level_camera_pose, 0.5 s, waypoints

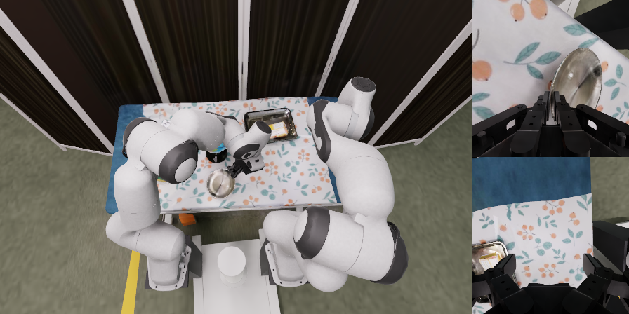R 358 931 547, 0 100 1, -6 1 -100, 85. L -14 1170 511, -35 92 -19, -81 -40 -44, 6. Camera 1235, -1 89 46, 100 1 0
R589733387500600501494501400085 L497793378465592481419460456006

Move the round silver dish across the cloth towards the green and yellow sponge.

R583752422501600499446499416043 L469793377467593482418462456000
